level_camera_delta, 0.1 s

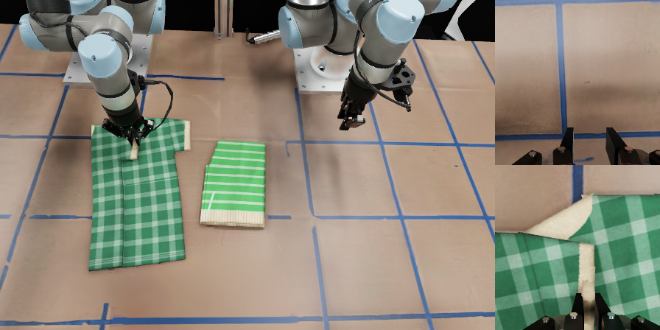R -258 779 514, 0 100 0, 100 0 2, 12. L 293 659 519, 0 100 0, -1 0 -100, 32. Camera 810, 6 86 50, 100 -7 0

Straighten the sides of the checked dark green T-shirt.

R500503501501500500520 L500500500500500500499
